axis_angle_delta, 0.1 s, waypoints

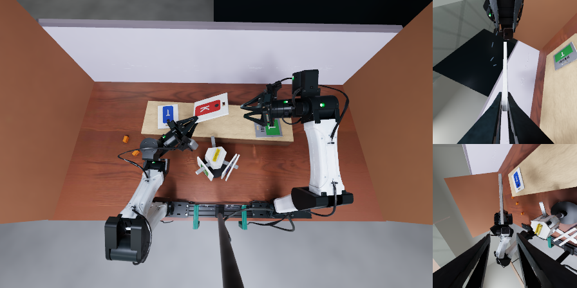R 324 -73 396, 16 89 -42, -25 -37 -89, 43. L 319 106 326, 60 -78 17, -22 -37 -90, 7. Camera 23 32 896, 34 -1 -94, 1 -100 1

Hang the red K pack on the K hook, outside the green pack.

right position: -0.1 0.1 0.0; rotation: -0.52 -0.50 0.69 0.6; gripper: 4.4
left position: -0.9 -0.5 0.7; rotation: -0.11 -0.05 -0.99 3.4; gripper: 0.0
